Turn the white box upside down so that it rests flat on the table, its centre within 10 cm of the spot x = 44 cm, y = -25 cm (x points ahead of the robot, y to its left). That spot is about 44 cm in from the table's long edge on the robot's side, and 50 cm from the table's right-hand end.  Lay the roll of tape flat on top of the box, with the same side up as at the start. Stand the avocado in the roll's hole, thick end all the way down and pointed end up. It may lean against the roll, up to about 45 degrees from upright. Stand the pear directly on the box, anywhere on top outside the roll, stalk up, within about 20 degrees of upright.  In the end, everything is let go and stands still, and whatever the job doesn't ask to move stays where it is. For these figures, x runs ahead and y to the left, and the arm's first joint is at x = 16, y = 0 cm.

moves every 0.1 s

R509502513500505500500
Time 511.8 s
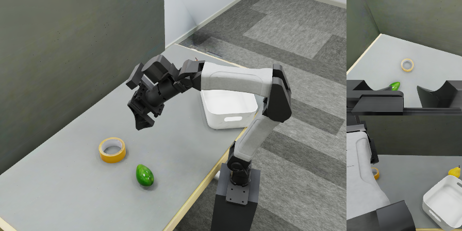C543 R475694445430569517524501597073

R519503525500510500500
R533507543500518500500
R544515554499523498500
R551525559501521492469
R553528560503516487469
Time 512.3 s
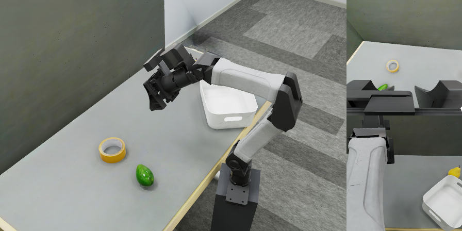C543 R488691465435566537549499587049

R554529559505507480483
R555530558506500474505
R552529558505492471500
R548522561505487471500
R547516562504481473500
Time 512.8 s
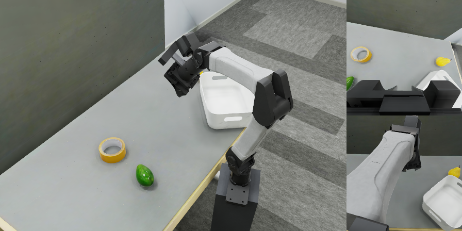C543 R511699491459580545551479583042

R547515562503477473500
R547517562500474475500
R547518562498472476500
R546519563497469479500
R545519563496468482500
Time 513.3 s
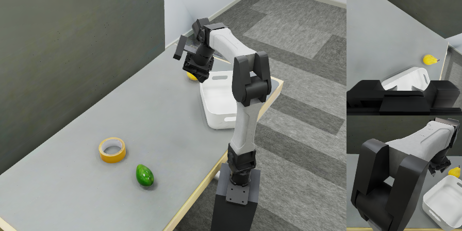C543 R532703517475590535522470593042

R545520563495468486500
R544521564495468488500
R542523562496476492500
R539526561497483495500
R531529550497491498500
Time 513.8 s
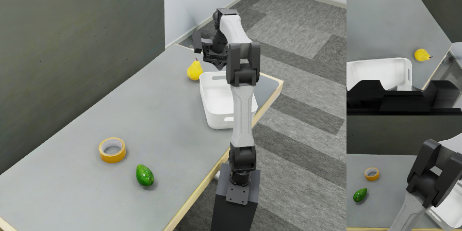C543 R551708543479594526494472596042

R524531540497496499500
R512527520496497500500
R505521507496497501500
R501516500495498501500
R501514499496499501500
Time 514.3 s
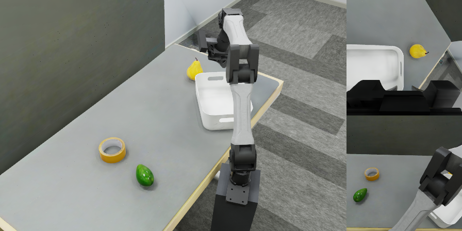C543 R555711551479594526492471595042

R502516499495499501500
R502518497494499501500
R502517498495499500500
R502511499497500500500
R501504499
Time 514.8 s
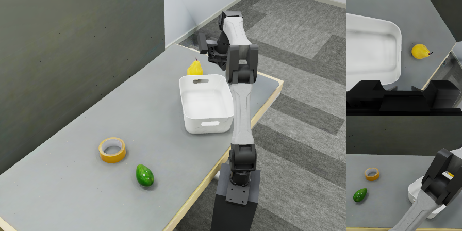C543 R555715551478595523491475596042

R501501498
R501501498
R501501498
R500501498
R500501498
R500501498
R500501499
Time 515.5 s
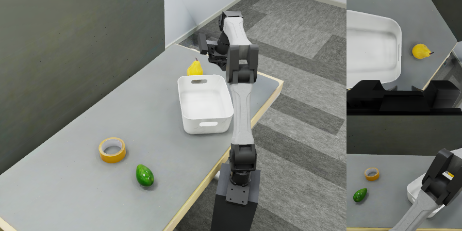C543 R556715551478595522491476597042

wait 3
R486495497500499500500
R472492493
R455490488498500500500
R438488483497501499500
R441494486498503499500
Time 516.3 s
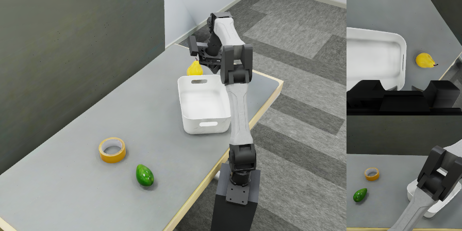C543 R542716546477596516489481598042

R453501495501506499500
R477501500502507499500
R494501499500507498500
R502499499500506497500
R502498501501504498500
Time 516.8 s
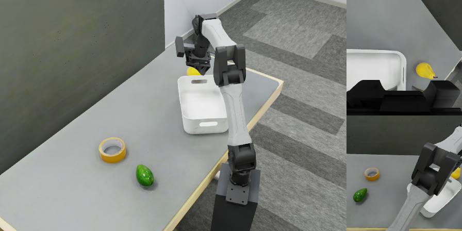C543 R533717545477596517492481598042

R501498501501503498500
R500498501
R500498501
R500498501
R500498501
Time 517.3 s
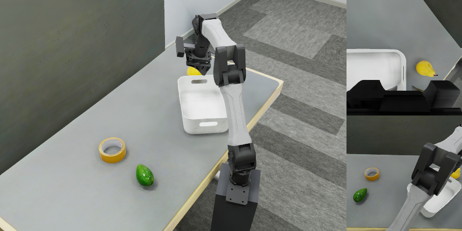C543 R534717545480596517494481598042

R499498501
R498498501
R498498501
R498498501
R498498501
R498498501
R498498501
R498498501
R499498501
R499498501
R499498501
R499498501
hold
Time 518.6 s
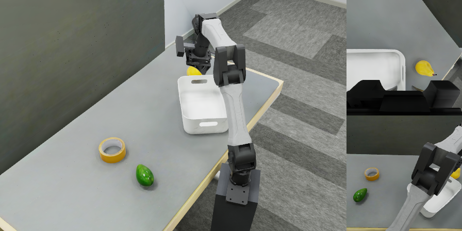C543 R534717546480596518494480598042

hold
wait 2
R497512502
R495523504
R493533503
R495541496494500498500
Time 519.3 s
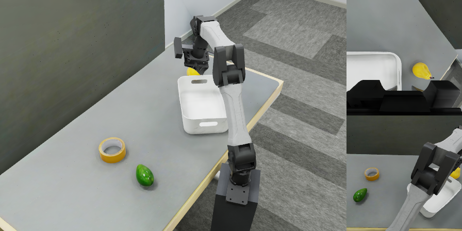C543 R531720549478595523494476597042

R497537496494501498500
R499536495494501498500
R500536494494501498500
R501536493493501498500
R502531493493501498500
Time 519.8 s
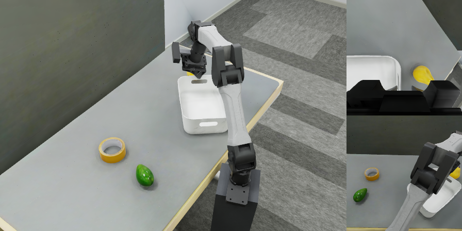C543 R530725551478595523493475597042

R502526492494501498500
R503523492494502498500
R503521492494502498500
R503519492494501498500
R503519492494501498500
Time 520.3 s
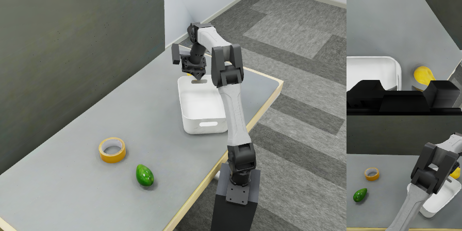C543 R530728551479595522494476597042

R503518492495501499500
R502513494496501499500
R501506497
hold
R500497501
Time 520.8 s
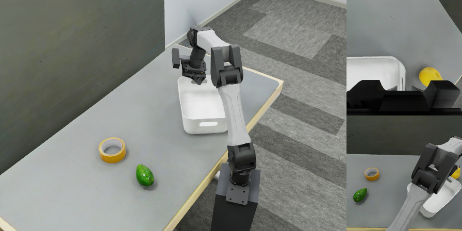C543 R530732549480596518494481598042

R500497501
R500497501
R500498501
R500498501
R500498501
R500498501
R500498501
R500498501
R500498501
R500498501
R500498501
R500498501
R500498501
R500498501
R500498501501500500495
R500498500501500500495
R500498500501500500490
R500498500500500500490
R500499499500500500495
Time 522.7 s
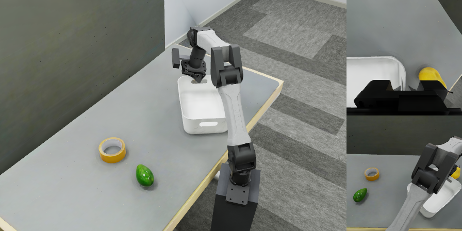C543 R530732549480596518494481598024

R500498500500500500490
R500499499500500500490
R500499500500500500491
R500499500500500500495
R500498500500500500493
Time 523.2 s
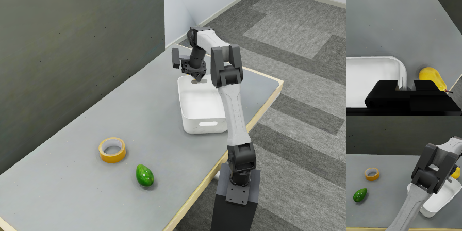C543 R530732549480596518494481598006

R500498500500500500495
R500499500500500500495
R500499500500500500495
R499488501504499500505
R498477502508499501500
R495457504514498501500
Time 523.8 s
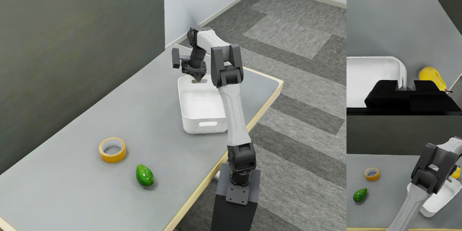C543 R530731549480596519494479598006

R492438505520497502500
R489422507526495502500
R488416506529494503500
R490418506529493503500
R492424505528494502500
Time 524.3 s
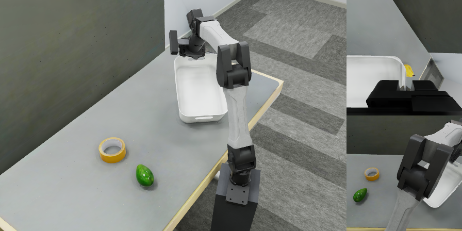C543 R526702553474582550492446584004

R496431505528496502505
R499435504528497501500
R498442503528499501500
R497446502528501501505
R487458499526502501500
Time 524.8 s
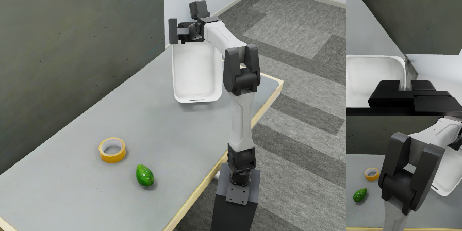C543 R523679558469555578495417556001

R479468496524502500500
R469481492523502500500
R464492488522502500500
R473502483520503500500
R484508479518503499500
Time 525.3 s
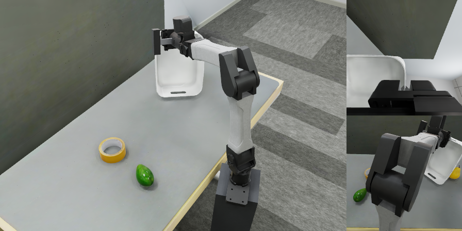C543 R506678556467527590499404528001

R500509471514504498500
R510507465511505498500
R511508463506503498500
R510509465503503498500
R509506477501502498500
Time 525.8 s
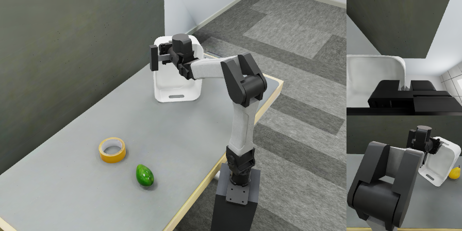C543 R505680543468515594500401515002

R508505488500503498500
R507505495
R506505496
R506505496
R506505497
